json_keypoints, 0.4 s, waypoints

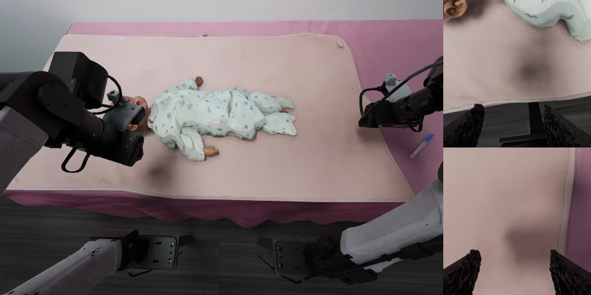R 370 -441 61, 24 -1 -97, 1 -100 2, 65. L 221 238 147, 15 3 -99, -25 -97 -7, 56. Camera 57 2 552, 41 3 -91, 3 -100 -2
{"right": {"points": [341.3, -439.0, 177.5, 370.0, -398.1, 60.4, 370.7, -483.3, 61.8]}, "left": {"points": [203.3, 234.1, 265.8, 212.0, 201.1, 144.7, 230.8, 274.2, 149.7]}}

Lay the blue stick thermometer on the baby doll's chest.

{"right": {"points": [305.3, -547.8, 177.0, 356.3, -552.2, 64.4, 318.8, -599.0, 65.3]}, "left": {"points": [195.9, 304.9, 310.7, 235.4, 281.1, 193.7, 212.1, 353.1, 195.6]}}
